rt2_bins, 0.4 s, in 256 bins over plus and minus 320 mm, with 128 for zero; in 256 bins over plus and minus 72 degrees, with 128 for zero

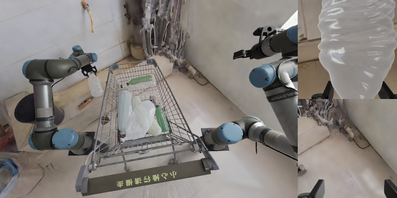R 372 -544 842, 49 -1 -87, -3 -100 0, 87. L 685 560 283, -35 -14 -93, -37 93 0, 69. Camera -149 -21 1429, 44 0 -90, -3 -100 -2

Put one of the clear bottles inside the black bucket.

0 128 128 128 128 128 128 1 128 128 136 128 128 128 173
